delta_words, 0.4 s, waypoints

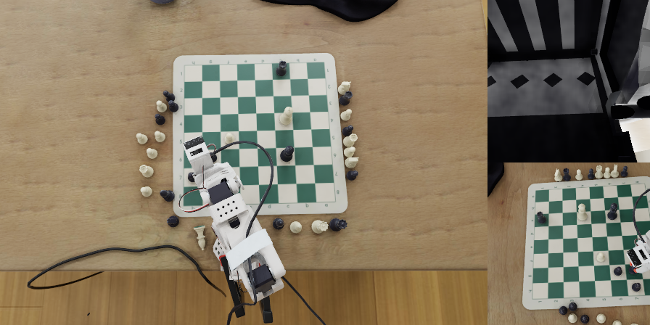R -66 666 120, -18 91 37, -91 -2 -41, 10. Camera 715, 1 98 21, 100 -1 0

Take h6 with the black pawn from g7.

R left 37 away 32 ccw 5 close 6
